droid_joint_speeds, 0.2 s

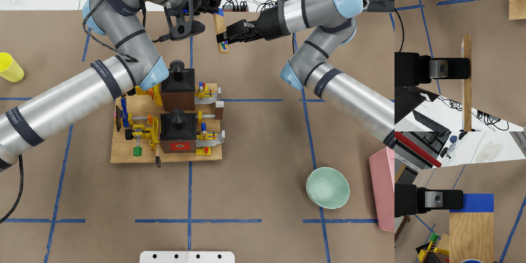R joints 55 -40 47 5 134 74, 674 -101 221, 13 81 -57, 43 -57 -70, 49. L joints -47 -155 -55 -145 -110 -257, 737 -69 266, 44 -55 -71, 12 82 -56, 8. Camera 187 -18 796, 35 -1 -94, 0 -100 1

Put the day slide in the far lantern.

[0.00, 0.00, 0.00, 0.00, 0.00, 0.00, 0.18, 0.00, 0.00, 0.00, 0.00, 0.00, 0.00, 0.99]
